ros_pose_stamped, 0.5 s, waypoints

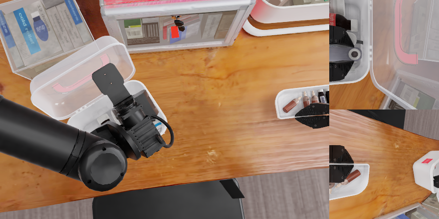R 278 -363 86, 13 65 -75, 98 0 17, 2. L 360 67 89, 31 17 -94, 44 -90 -1, 28. Camera 197 -3 840, 18 -2 -98, -12 -99 0
right_pose: {position: {x: 0.2776, y: -0.3627, z: 0.0863}, orientation: {x: -0.640, y: -0.681, z: -0.303, w: 0.187}}
right_gripper: {position: 0.0023}
left_pose: {position: {x: 0.3598, y: 0.0673, z: 0.0887}, orientation: {x: -0.959, y: -0.220, z: -0.174, w: 0.046}}
left_gripper: {position: 0.0282}

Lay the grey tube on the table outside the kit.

right_pose: {position: {x: 0.2775, y: -0.3626, z: 0.0863}, orientation: {x: -0.640, y: -0.681, z: -0.303, w: 0.187}}
right_gripper: {position: 0.0000}
left_pose: {position: {x: 0.3636, y: 0.0699, z: 0.0568}, orientation: {x: -0.958, y: -0.220, z: -0.175, w: 0.050}}
left_gripper: {position: 0.0394}
